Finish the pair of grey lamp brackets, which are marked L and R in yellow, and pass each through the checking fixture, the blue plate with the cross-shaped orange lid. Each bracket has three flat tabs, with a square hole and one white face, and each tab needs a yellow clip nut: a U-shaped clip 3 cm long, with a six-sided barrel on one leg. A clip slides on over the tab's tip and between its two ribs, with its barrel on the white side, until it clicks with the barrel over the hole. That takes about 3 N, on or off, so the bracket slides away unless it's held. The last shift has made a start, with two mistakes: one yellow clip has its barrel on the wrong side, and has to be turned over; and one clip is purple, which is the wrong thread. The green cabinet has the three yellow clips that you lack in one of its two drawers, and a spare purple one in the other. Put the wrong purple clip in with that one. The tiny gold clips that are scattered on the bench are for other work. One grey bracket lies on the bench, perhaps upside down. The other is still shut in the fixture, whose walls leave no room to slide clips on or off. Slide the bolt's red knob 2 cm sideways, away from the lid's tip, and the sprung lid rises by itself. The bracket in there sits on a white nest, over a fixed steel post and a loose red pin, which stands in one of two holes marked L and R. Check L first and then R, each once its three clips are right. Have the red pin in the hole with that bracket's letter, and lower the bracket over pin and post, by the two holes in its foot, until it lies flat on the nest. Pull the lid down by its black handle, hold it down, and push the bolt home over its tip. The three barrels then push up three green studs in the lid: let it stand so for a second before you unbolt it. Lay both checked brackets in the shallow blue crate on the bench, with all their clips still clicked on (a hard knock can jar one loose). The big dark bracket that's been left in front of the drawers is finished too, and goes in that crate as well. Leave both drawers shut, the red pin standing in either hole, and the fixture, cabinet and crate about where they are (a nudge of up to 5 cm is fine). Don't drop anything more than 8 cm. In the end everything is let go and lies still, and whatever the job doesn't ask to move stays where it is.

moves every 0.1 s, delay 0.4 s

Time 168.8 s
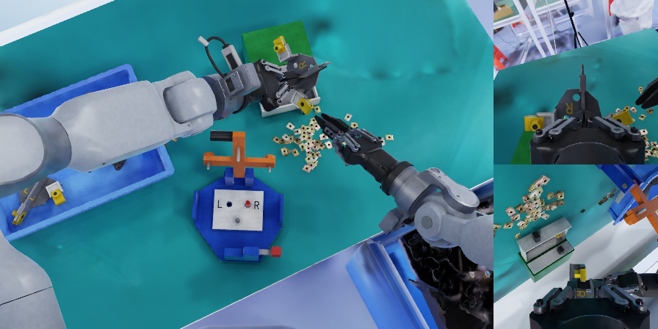C574 R536777353433525570432441456020e633694258 L530777373569559542536523410004e422676298

R499501502
R501500500500500500479
R500500500500500500479
R500500500500500500489
R500500500500500500491
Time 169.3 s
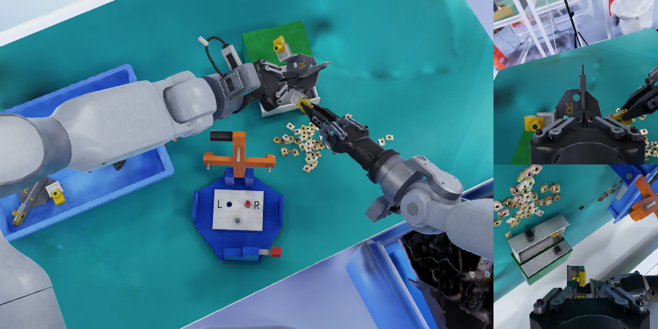C574 R531778358433524570433441456020e630695265 L530777374569559542536523410004e422676298

R501500500500500500491
R501500500500500500491
R503499497
R506498495
R509497492
R510497490 L498501501
R507498492 L498501501
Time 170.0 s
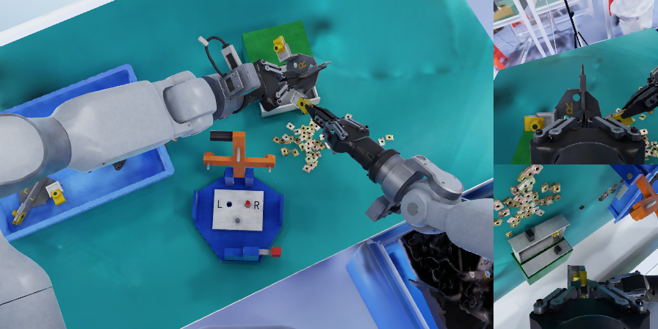C574 R531778358433524570433441456010e630695264 L530777373569559542536523410004e422676298

R506499493
R505499494
R505499494
R504498495
R504498495
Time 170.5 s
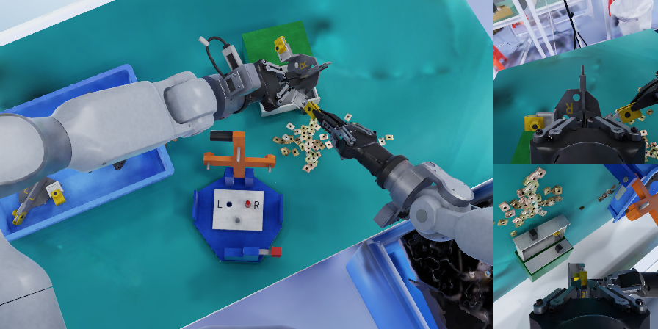C574 R534776355433524571433441456009e632694260 L530777373569559542536523410004e422676298

R504498495
R503499494
R502500496
R500500498
R500500499485505516491
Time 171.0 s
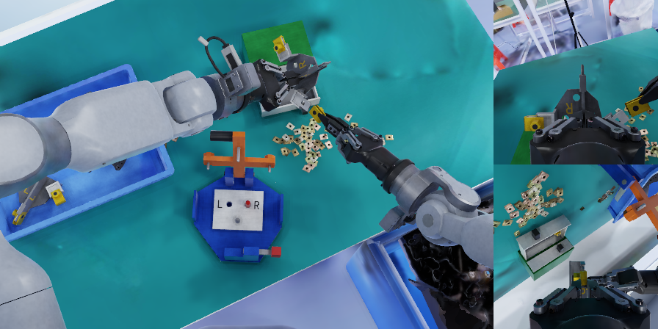C574 R536776353433524571432441456009e634694257 L530777374569559542536523410004e422676298

R500500499469510531491
R501499500465513535491
R501497501465513535491
R499498499465512536491
R500497500466513536491e499496503
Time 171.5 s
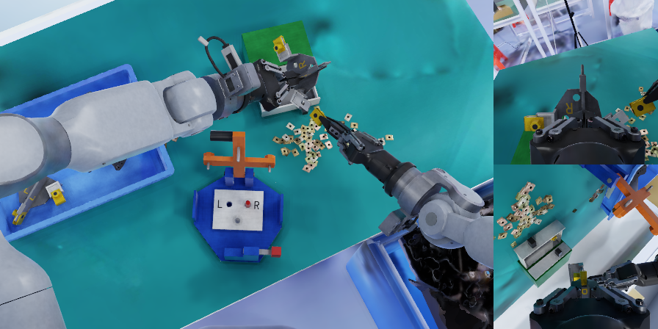C574 R537776352433524570442424471009e635694255 L530777374569559542536523410004e422676298

R501498501465513535491e498494505
R499500499465512535491
R500500500465512535491
R500500499465512535491
R502499501465512535491e498495504
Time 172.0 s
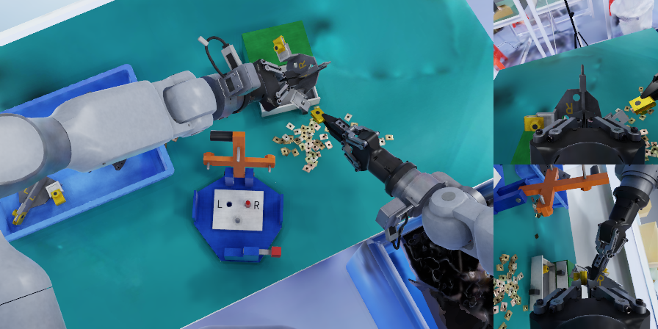C574 R537775352434524571507407537009e636696253 L530777374569559542536523410004e422676298

R501499500465512535491e498494505
R500500500465512534491
R499499499465512535491
R500499499465512535491
R501500500465513535491
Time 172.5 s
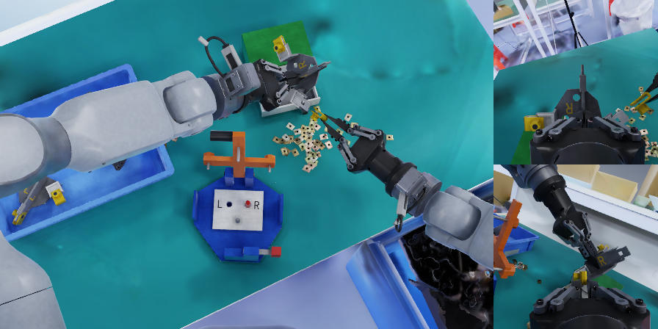C574 R537775352434524571566473570009e635696253 L530777374569559542536523410004e422676298

R501499500480507520491e499499502
R500499499496501505491e498495504
hold
hold
hold
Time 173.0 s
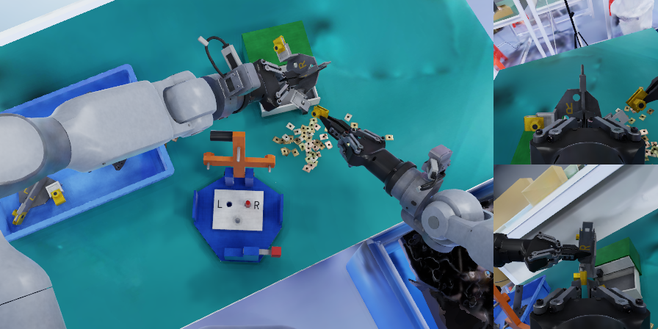C574 R537775352434525571569557544009e636697253 L530777374569559542536523410004e422676298

hold
R498501500502502501491
R497502501503504502491
R496505498503505502491
R496504498503505503491e493503513
R495504498503505503491e492503515
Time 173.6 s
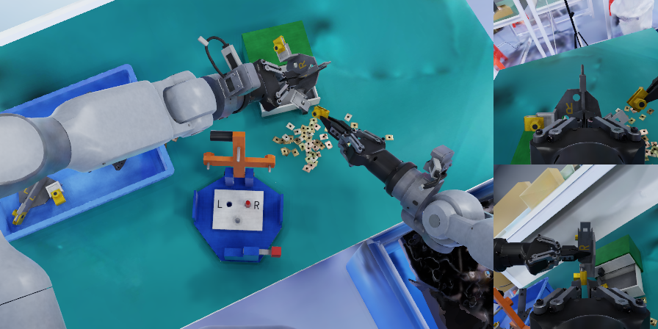C574 R537775352434524571568559543009e635697254 L530777374569559542536523410004e422676298

R495505498503504502491
R497504498
R499503498
R497502503
R494503506
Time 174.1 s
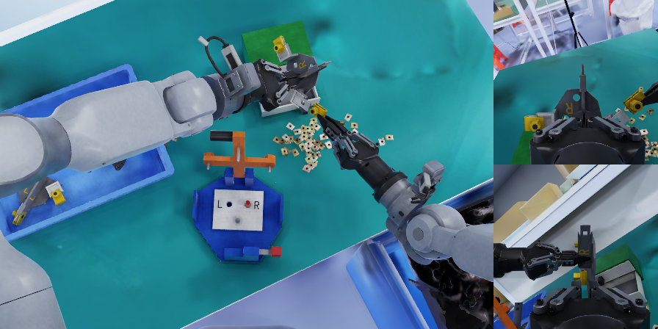C574 R536775353440516578569559541009e633699259 L530777374569559542536523410004e422676298

R492503508
R494503508
R494502507
R494502506
R495501506
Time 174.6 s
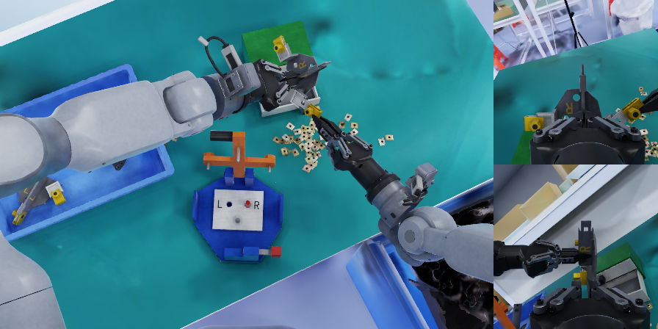C574 R534777354441515579569559541009e631701262 L530777374569559542536523410004e422676298

R497501503
R497501503
R496501504e495499508
R496501505e494499509
R497501504
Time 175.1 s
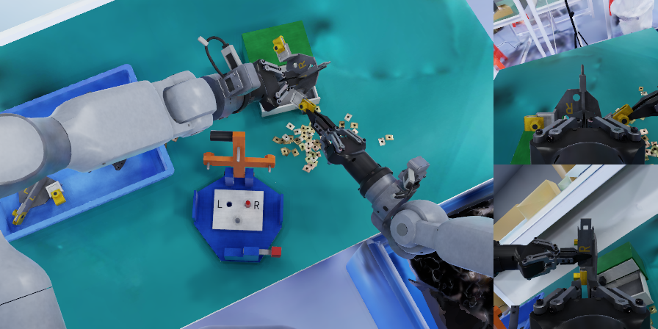C574 R531778357441515579570559541009e628702266 L530777374569559542536523410004e422676298

R498501502
hold
L502500498
L502500498
L502500498
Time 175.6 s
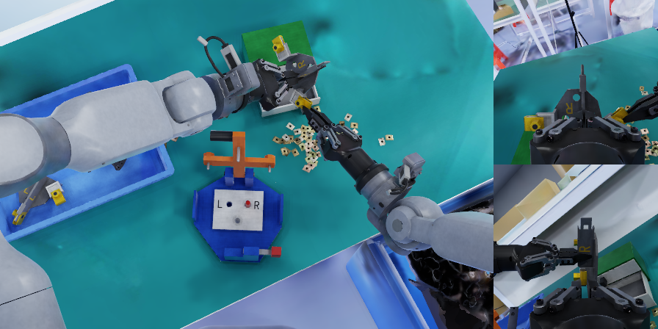C574 R530779359441515579570559541009e627702268 L529777374568559543536523410004e422676298

L502500498
L502500498
L502500498
R500500500500500500514 L502500498
R500500500500500500513 L502500498
R500500500500500500510 L501499499
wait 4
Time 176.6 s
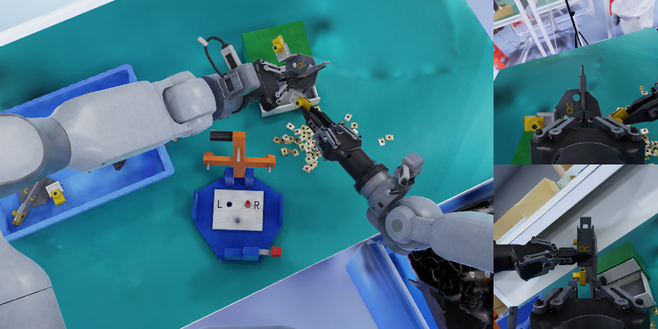C574 R530779359441515579570559541019e627702268 L529777374568559543537523410004e422676298

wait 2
R510496489
R519493478
R519497479 L498500502
R514500483500500496500 L492487507507503505497
R512498484501499493500 L487475509512507509497
R507502492502499488500 L485467511514509510497
R499506500503498483500 L483469510514509510497
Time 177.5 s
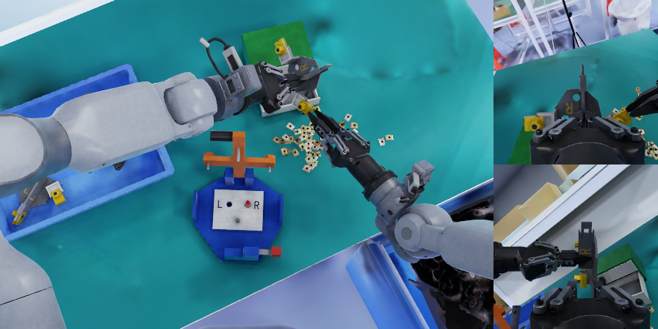C574 R534777354441515579570559541020e630700264 L530777372569559541535522409004e422675297

R493505504503496481500 L482472508514509510497e493477489
R494506505503496482500e499493502 L482473507513510510497e493479489
R494506505503495482500e499496501 L482475506512510511497
R495505505503495482500 L482475506513509511497
R494504506504495482500 L482476504513509511497
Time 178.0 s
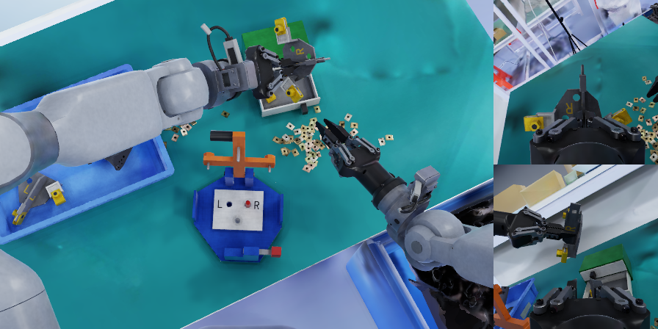C574 R536778351443526578580538546020e632693261 L525763376567560544514548414004e422663294

R494506505503494482500 L481478503512510511497
R495507504502493482500 L480478503511510512497
R495505505503493482500 L480479504511509512497
R495506505502493482500 L481479502512510511497
R494507505502492482500 L481481500511511512497
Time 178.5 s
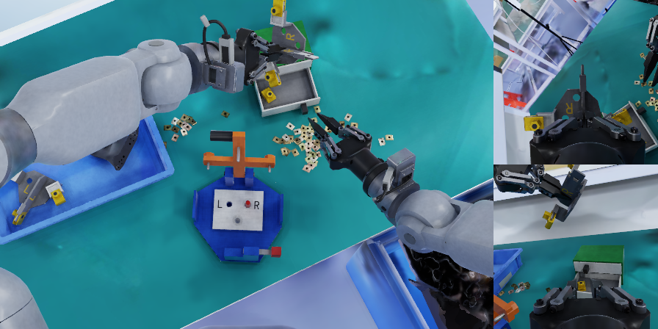C574 R533781354447539575584511554020e629688265 L519752376565562545490565425004e420653288

R495506506502491482500 L480482499510510512497
R497507506502491482500 L480482500511510512497
R497506507502491483500 L480485497510511512497
R497506507501491483500 L479486497509511512497
R497506507501490483500 L479487496509511512497
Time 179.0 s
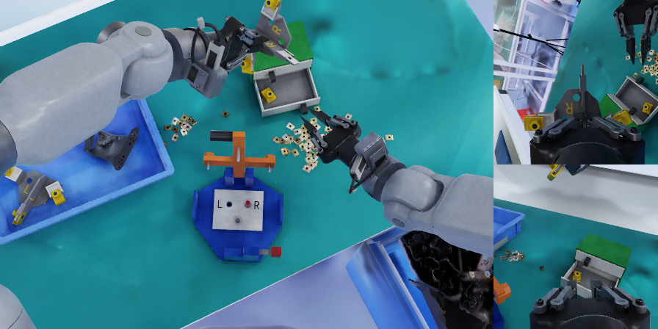C574 R530783357452554569574483565020e623680272 L511743376561566545461574444004e420642281

R496506507501489484500 L479489495509511512497
R497507506501489484500 L479492492508512512497
R498507507501488484500 L478493491507512512497
R497507507500488484500 L477495490506512512497
R499506508500488484500 L477497488505512512497e491495488
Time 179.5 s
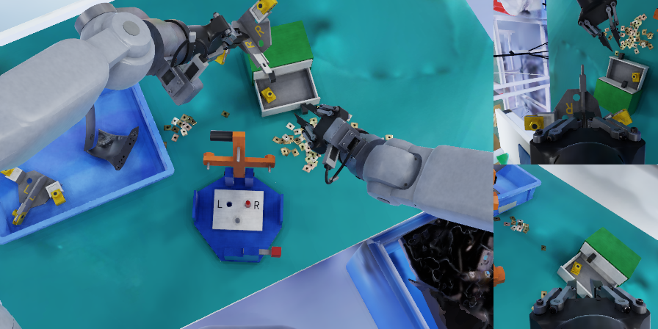C574 R527786360459567562553462576020e612672281 L502736373556571544436570469004e420634274

R498505508500488485500 L477502486504513512497e490497489
R499506508499488485500 L479504483503514511497
R498507508499487485500 L479509480501515510497
R498506509499487486500 L476512479500515510497
R500506509499487487500 L477516478499514508497
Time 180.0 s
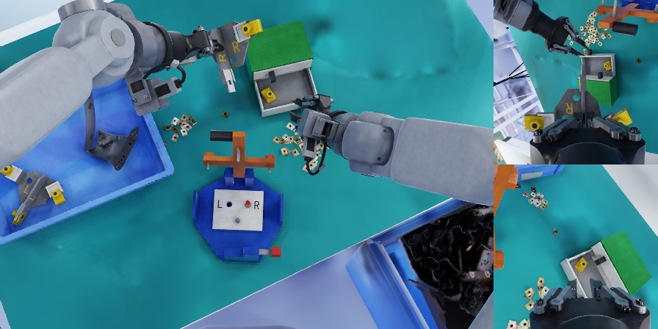C574 R524789363466577553522452585020e599664288 L491735366549578539416555495004e418630268

R500505509499488488500 L480517478498513507497
R501503507499492491500 L485514484497509505497
R500503506499492492500e491503504 L487516484496508503497
R501505505498490491500e491506505 L485520481496510503497e502502504
R498504505498491493500 L485521481496510503497e506500505
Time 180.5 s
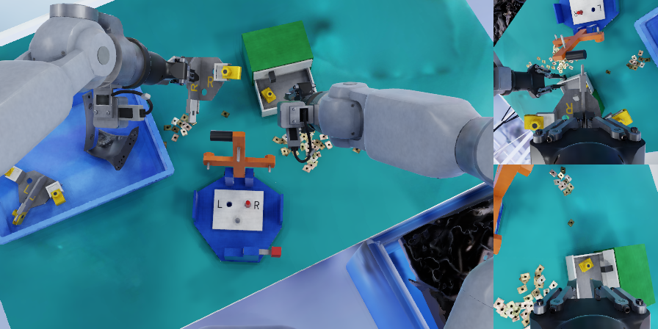C574 R521792366474586543489453588020e584659294 L481741355543586527410538521004e414630265

R497503506499491493500 L484523480495510503497
R499505505498491492500 L485525479494510501497
R500506505497490492500e492510506 L485527478494509501497e506505511
R501504504499494495500e504512504 L491516488496505500497e518496508
R499503504499496497500 L490517488496505500497
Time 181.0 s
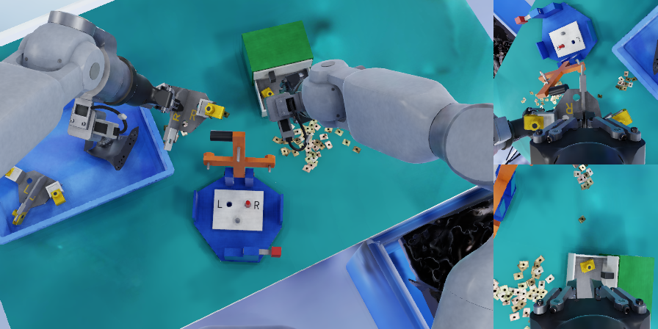C574 R520793368480591536467459585020e576659296 L474750344540591513413534536004e413631266

R499504503497492495500 L488523485495506499497
R498504505497490493500 L487530479493507499497e510510517
R502504505499494495500e500512504 L491520487495505499497e520502515
R501504504499494495500e505515505 L490520488495504500497
R500505502497494496500 L490522488495504499497
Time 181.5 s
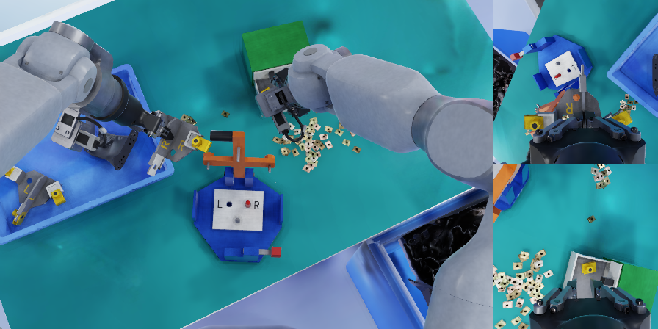C574 R518795370484594530451466580020e572662298 L469761335540592498419536546004e416633271

R496503504498493496500 L492524485494504498497e509513517
R499503504498494496500 L493518489495503498497e513509515
R502503502498496497500e504513503 L492514493497502500497
R502505505497492494500e500518505 L494508498
R497506505495487493500 L498503500
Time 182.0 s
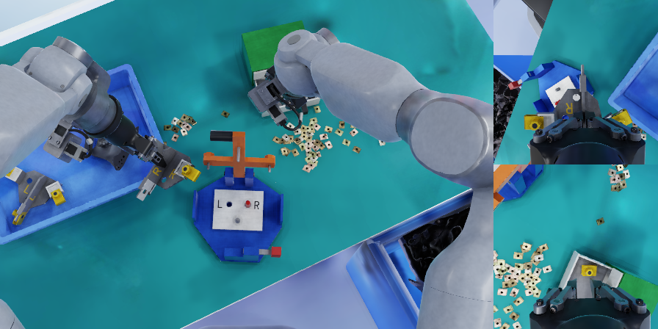C574 R517796372490597524436475573020e568667301 L466773325542589483426545550004e420638278

R493505507495486493500 L498500502e508499503
R497505508496488494500 L498500502e509499503
R501505508497490494500e494523505 L497500502
R502505506497492494500e498524505 L498500503
R496505503496492497500 L499500503
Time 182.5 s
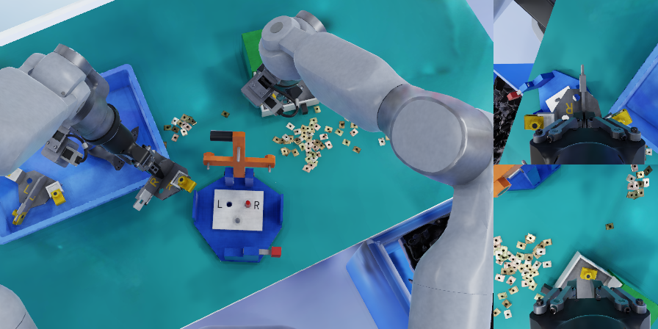C574 R515798373495599516423486562020e564673303 L464777323542589480427546550004e423640281

R497504505496491497500 L499499502
R499503505497493497500 L498499502
R502502504499498498500e499513501 L498500502
R503501502e505509501 L498500502
R501502499 L499500502
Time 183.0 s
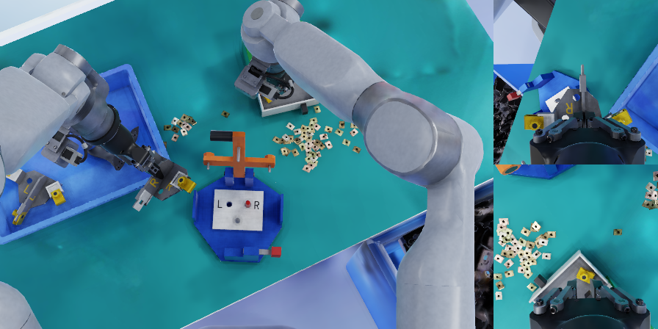C574 R514800375501600509412497547020e558681305 L464777323542589480427546550004e425640282

R502501500 L499500502
R503502500 L498500502
R504502500 L498500502
R504502500 L498500502
R503501500 L499500502
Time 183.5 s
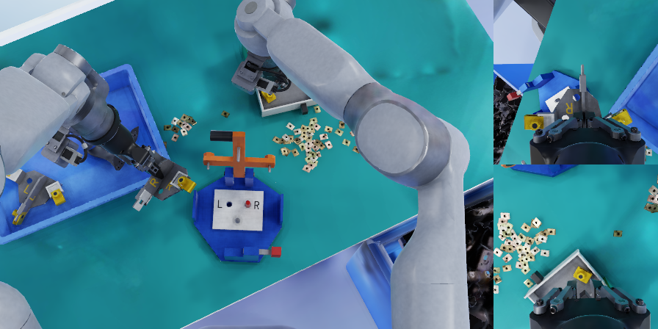C574 R513800376503600507410500543020e556685306 L464777323542589480427546550004e425640282

R503501500 L499500502
R503501500 L499500502
R503501500 L499500502
R503501500
R503501500
R502501500
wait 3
R502511502500499500500 L501508491494503499497
R503520504499498501500 L502516483488506499497
R502523502 L502522480486506500497
R501519502e501522501 L503521482486506500497
R499510501e503514500 L502513490492504500497
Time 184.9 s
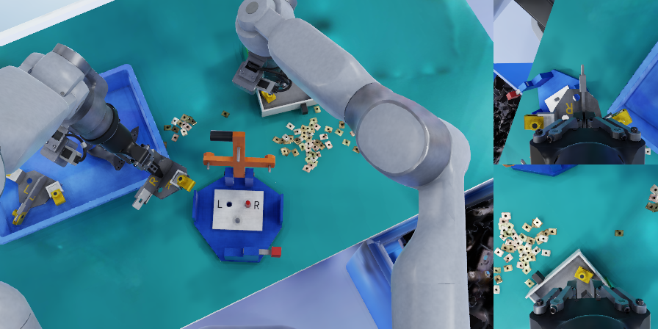C574 R514801376503600507410500543020e556686306 L464777323542588479427547550004e425641283

R496504498 L501505500
R498499501501501500479 L501499502e505499501
R499499501500500500479 Le505499501
R499499500500499500488
R499499500500500500488
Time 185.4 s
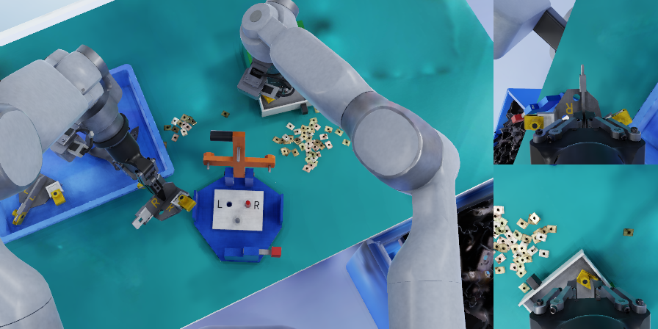C574 R515809377502600506409500541020e556694306 L464785314539582458431556546004e430652291

R498500499500500500488
R498490500
R498480500
R498468500
R499463499e517482499
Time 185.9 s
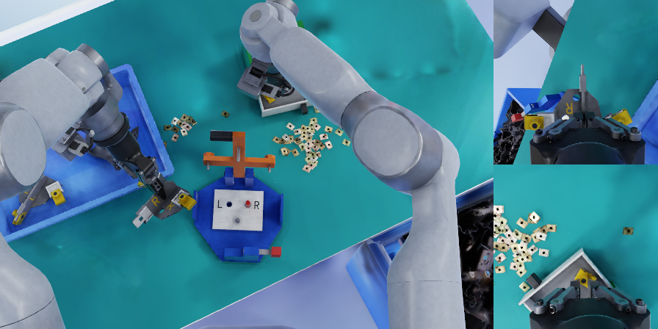C574 R515809377503600506409500542012e556693306 L464785315539582459431556546004e431652292

R498474499e515491499
R497474496500498502490
R499470491500497502490
R499461492501497502490
R499474493
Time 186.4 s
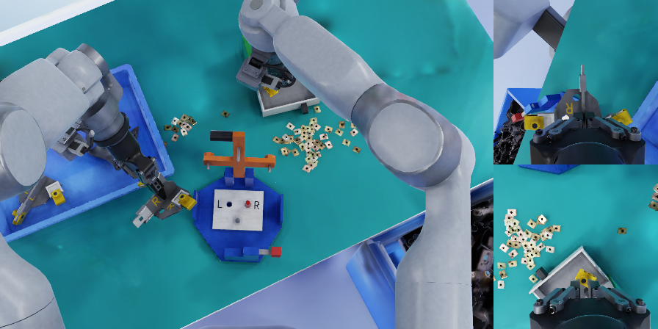C574 R515797377503600506409500542012e560687306 L464785315539582459431556546004e431652291

R498476492500497502490
R499471489500496502490 Le505500501
R499462490501496502490 Le505500501
R497474492501497501490
R496476490501496501490
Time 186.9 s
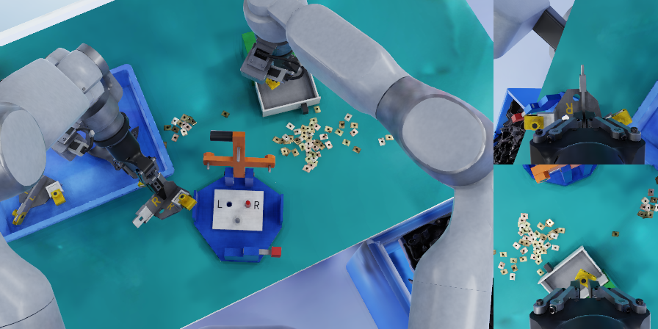C574 R515783373501600507408498538012e568677303 L464785315539582459431556546004e431651292

R496471487501495502490
R496463487502494503490
R497476490501496502490
R495478488502495502490
R494472484502493502490
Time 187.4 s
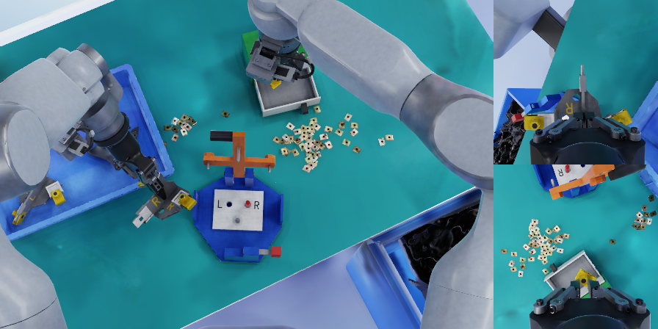C574 R515768368498600509405495532012e574669300 L464785315539582458431556546004e432651292

R493464484503492503490e512471484
R495476488502495502490e505477488
R496479487503494501490
R494475483504492502490
R491468481505490503490
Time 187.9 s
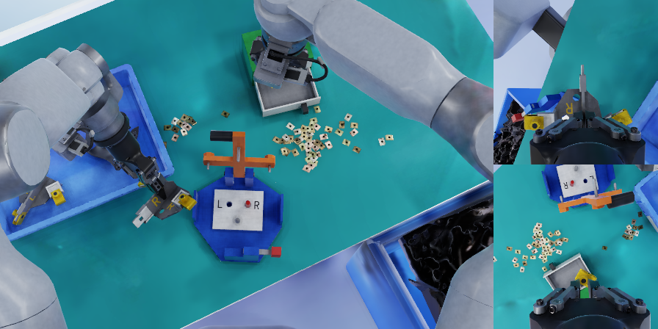C574 R513755363494599511403491524012e581660295 L464785315539582458431556546004e432651292

R493478486503493502490
R491481484503493502490
R489477480505490503490
R487473478506488503490e513483482
R485477475507487503490e513484482
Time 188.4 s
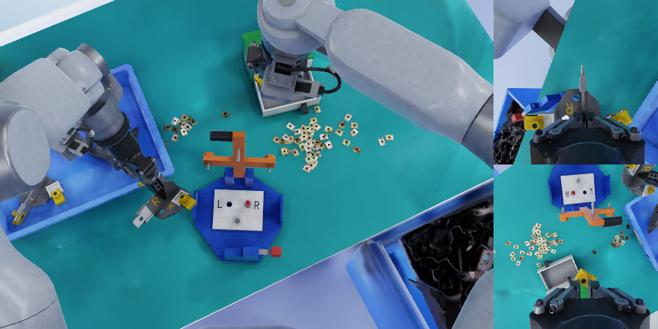C574 R510742355488598517401487510012e587650288 L464785315539582459431556546004e432651292

R484480473509486503490
R488486478506489502490
R485490477506488502490
R481491474509485502490
R478494468511483502490
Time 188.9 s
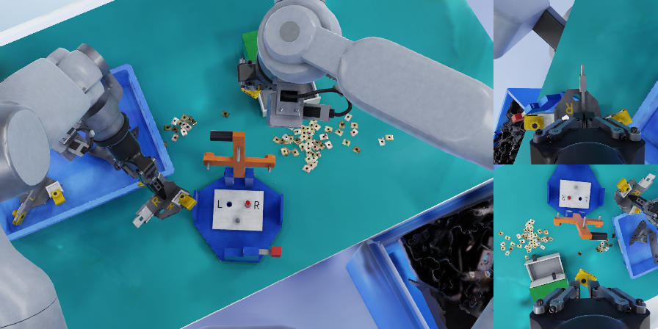C574 R505732346481595524402483491012e592645281 L464785315539582459431556546004e432651292

R477499468511483502490
R477506468510483502490
R476509469511484502490
R476514470511485502490
R476517469510484501490
